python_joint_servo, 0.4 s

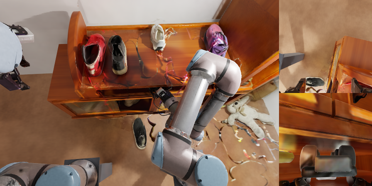R joints 59 -6 129 -279 -38 -19, 517 -155 574, 88 40 -24, -41 91 1, 72. L joints 83 -113 108 -85 -88 71, 340 351 991, -1 4 -100, 98 21 0, 87. Camera 66 -3 1420, 41 -5 -91, -7 -100 2
right.servo_j([1.036, -0.105, 2.252, -4.867, -0.657, -0.323])
right.gripper.move(0.072)
left.servo_j([1.441, -1.964, 1.879, -1.475, -1.528, 1.240])
left.gripper.move(0.087)

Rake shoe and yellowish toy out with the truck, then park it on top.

right.servo_j([1.028, -0.124, 2.262, -4.725, -0.480, -0.489])
right.gripper.move(0.032)
left.gripper.move(0.088)
